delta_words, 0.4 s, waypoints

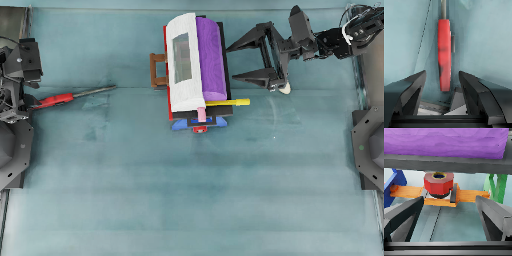R 100 698 341, -98 10 -17, -17 -1 99, 61. L -354 718 272, 26 96 8, 26 2 -97, 38. Camera 783, 0 97 26, 100 0 0

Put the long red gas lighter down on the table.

R right 0 close 1 L right 12 down 45 away 4 tipnear 1 open 2
